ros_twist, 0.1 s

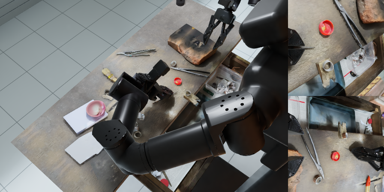R 319 -264 131, -3 65 -76, 100 4 -1, 41. L 337 -1 23, -25 -64 -72, -94 35 1, 4. Camera -15 588 1026, 36 -42 -83, -76 -65 0

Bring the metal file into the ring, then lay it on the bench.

right_twist: {linear: {x: 0.000, y: 0.000, z: 0.000}, angular: {x: 0.00, y: 0.00, z: 0.00}}
right_gripper: {position: 0.042}
left_twist: {linear: {x: 0.000, y: -0.002, z: 0.007}, angular: {x: 0.00, y: 0.00, z: 0.00}}
left_gripper: {position: 0.000}
